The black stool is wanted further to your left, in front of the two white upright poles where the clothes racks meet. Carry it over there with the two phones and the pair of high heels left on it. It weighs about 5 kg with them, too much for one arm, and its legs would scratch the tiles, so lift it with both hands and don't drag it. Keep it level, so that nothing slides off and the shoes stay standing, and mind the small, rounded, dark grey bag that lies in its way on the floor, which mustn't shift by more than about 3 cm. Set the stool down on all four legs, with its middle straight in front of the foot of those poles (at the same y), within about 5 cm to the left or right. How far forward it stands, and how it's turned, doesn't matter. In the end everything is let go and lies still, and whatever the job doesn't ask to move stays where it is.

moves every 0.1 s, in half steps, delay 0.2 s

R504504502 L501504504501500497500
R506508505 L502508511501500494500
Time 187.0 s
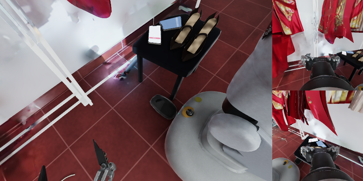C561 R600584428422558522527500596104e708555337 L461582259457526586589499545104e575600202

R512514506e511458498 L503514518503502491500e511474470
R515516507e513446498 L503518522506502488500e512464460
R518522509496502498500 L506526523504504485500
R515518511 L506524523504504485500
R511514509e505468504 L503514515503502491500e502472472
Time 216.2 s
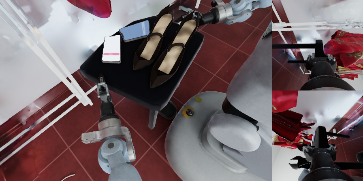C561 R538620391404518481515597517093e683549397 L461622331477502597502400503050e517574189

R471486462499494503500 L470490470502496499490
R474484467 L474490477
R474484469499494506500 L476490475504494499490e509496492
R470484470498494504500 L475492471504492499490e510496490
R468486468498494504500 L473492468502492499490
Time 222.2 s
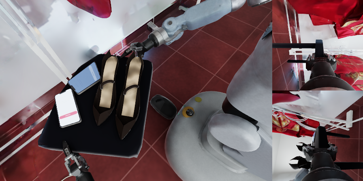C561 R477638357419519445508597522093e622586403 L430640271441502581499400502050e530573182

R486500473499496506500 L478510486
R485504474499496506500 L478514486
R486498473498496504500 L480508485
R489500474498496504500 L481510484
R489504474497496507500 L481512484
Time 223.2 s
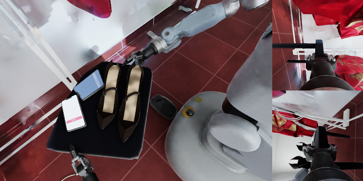C561 R478651357419519445508597521093e617589401 L430653271441503580499400503050e530582188

R486500473498496504500 L481508484
R488500472498496504500 L481508484
R488500472498496504500 L481508484
R488502472498496504500 L481510484
R490500471498496504500 L481508484
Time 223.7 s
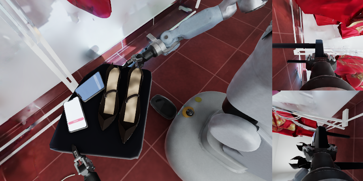C561 R477656357419519445508597522093e614590399 L430658271441502580499400502050e530587192

R490498471498496504500 L481506484
R487494470497496507500 L480502482
R488494472497496507500 L480500482
R488494472498496504500e478500496 L482498481
R489496474e479498498 L483500483
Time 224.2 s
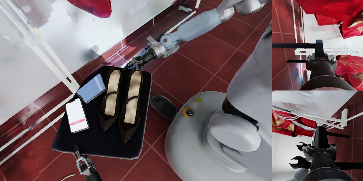C561 R477660357419518445507597522093e612592398 L430662272441502581499400502050e529590196

R489500474 L485502481e482496505
R492502474 L486504483e482496505
R493504473 L486504483
R493506473 L486506483
R495510472 L487508482
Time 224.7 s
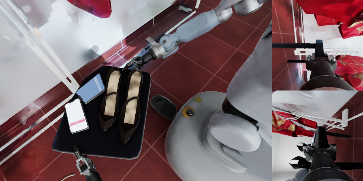C561 R477661357418517445506598521093e610592397 L430663272440501580500400501050e528591197

R496508473 L487508482
R499512474 L490508482
R500516476 L491508484
R500518476 L493510483
R501522477 L493514483
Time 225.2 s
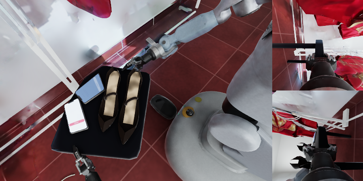C561 R476661357418515445504598520091e609592397 L429664271440500580501400500050e527592198

R502526479502496496500 L493516483
R504526478502496496500e483498497 L495516482e485496503
R506526477502494496500e484498499 L495516482e488494501
R507526475504494495500 L497516482
R507526475504496495500 L496516481
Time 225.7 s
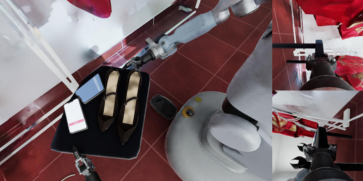C561 R475660358418513445503598519090e607592396 L428664272440499580501400499050e526592199

R507526475504496495500 L496516481
R507526475504496495500 L496516481
R510524479503496493500 L496516481
R509520489 L496516481
R508512494 L496516481
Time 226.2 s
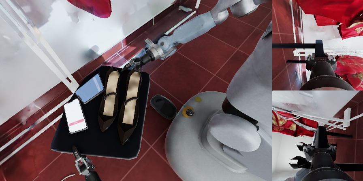C561 R475661356418514444503598520089e606592396 L428664272440499580501400499050e525592199

R505508497 L496516481
R502506499 L496516481
L496516481
L496516481
L496516481
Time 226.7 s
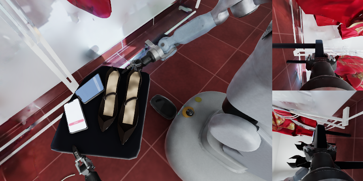C561 R476663355419516443505598521089e606592396 L428664272440499580501400499050e525592199

R500500500500500500515 L496516481496498498540
R500500500500500500515 L496516483496498498540
R500500500500500500511 L500518486496498498540
L508518494496500498529
L508512497498500497516
L507510500498500497508
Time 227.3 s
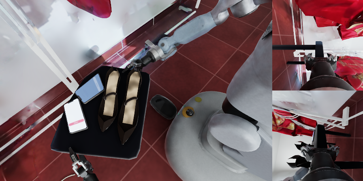C561 R476664355419516443505598521103e606592396 L427664270439499579502400500091e525592199

L503502501
hold
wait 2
R508498504 L502500496
R513498508 L503500491
R520498515 L505500487498500501500
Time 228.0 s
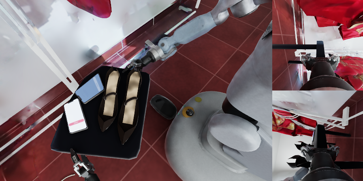C561 R476663355419516443505598521103e607592396 L428665269439501579500400501102e525591199

R523494516 L507500483497498502500
R525494515 L508500480
R524492513 L509500484497498502500
R517494507 L505498489
R517494510 L505498489497500502500
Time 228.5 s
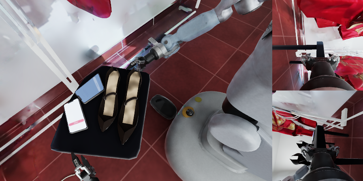C561 R481663359419517444505598521103e611590398 L429665266438501579502400503102e526590197

R522494511 L505498487498498504500
R526496516 L507500483496496505500
R525494515 L510502483495498503500
R518494509 L509500489
R518492512 L506494484497498502500
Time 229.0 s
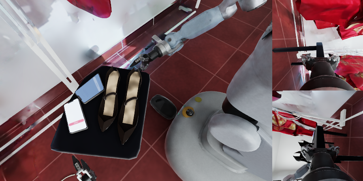C561 R486662362419517444505598521103e615589401 L431665262437502577505400506102e528589195

R521490512 L508492480495496503500
R523488516 L511494478495496503500
R522488514 L512494479
R517490507 L510496483498500501500
R521472512 L510478476497498502500
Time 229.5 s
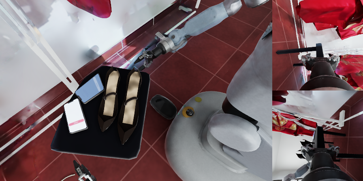C561 R491660366419517444505598521103e620586403 L433664257435503576507401510102e530585191

R529454517 L513460469
R520446518 L514454478
R510444508 L511454488
R502462499 L508474497
R500484500 L504494502
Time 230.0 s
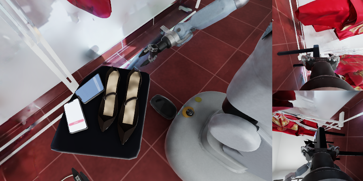C561 R497652370419517444506598521103e627581407 L435656251434503575508401512103e531577184

R499494498 L502502503
R497496499
hold
hold
hold
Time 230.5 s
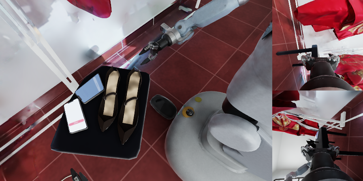C561 R497649370419516443505598521103e629579408 L435654250434503575508401511103e531574182

hold
hold
hold
hold
hold
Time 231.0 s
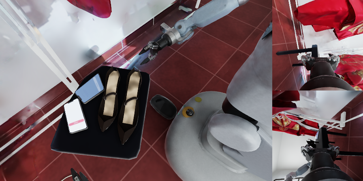C561 R497649370419516443505598521103e629579408 L435654250434503575508401511103e531574182

hold
hold
hold
hold
hold
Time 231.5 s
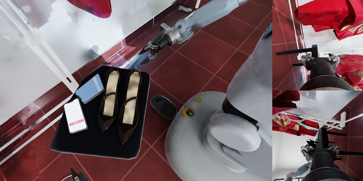C561 R497649370419516443505598521103e629579408 L435654251434503575508401511103e531574182

done
